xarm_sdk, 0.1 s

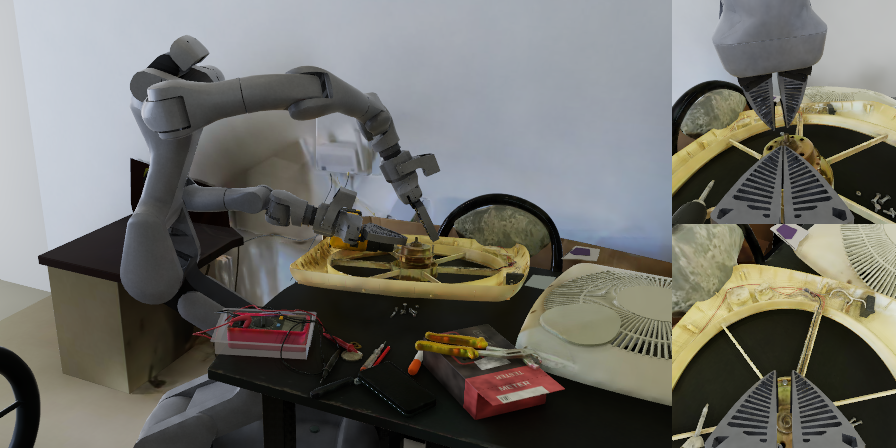R 602 130 138, 47 -5 -88, 19 -97 15, 17. L 521 122 123, 97 1 -25, 1 -100 0, 0. Camera 549 -1764 855, -10 93 -34, 99 11 0
right.set_servo_cartesian([602.1, 130.1, 138.2, 170.2, -26.4, 15.3])
right.set_gripper_position(122)
left.set_servo_cartesian([521.0, 121.8, 123.3, -179.7, -75.8, 0.2])
left.set_gripper_position(0)

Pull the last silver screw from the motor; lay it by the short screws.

right.set_servo_cartesian([603.3, 128.0, 132.1, 170.2, -26.6, 15.2])
right.set_gripper_position(120)
left.set_servo_cartesian([519.0, 120.8, 117.3, -180.0, -74.9, 0.2])
